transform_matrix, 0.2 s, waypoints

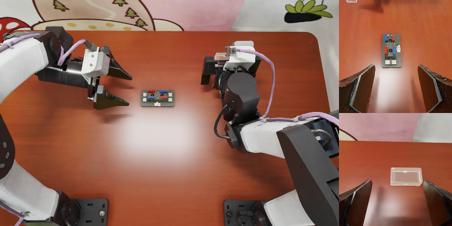R 406 -159 56, 97 1 -26, 2 -100 1, 83. L 310 106 91, -6 -95 -30, -100 4 8, 70. Camera 103 -9 675, 24 0 -97, 1 -100 0
right matrix: 0.256 0.016 0.967 0.406 0.018 -1.000 0.012 -0.159 0.967 0.014 -0.256 0.056; gripper: 0.083
left matrix: 0.070 -0.996 -0.061 0.310 -0.305 0.037 -0.952 0.106 0.950 0.085 -0.301 0.091; gripper: 0.070

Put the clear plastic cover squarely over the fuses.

right matrix: 0.196 0.038 0.980 0.424 0.013 -0.999 0.036 -0.164 0.981 0.006 -0.196 0.069
left matrix: 0.013 -0.999 -0.033 0.315 -0.248 0.029 -0.968 0.115 0.969 0.021 -0.248 0.139
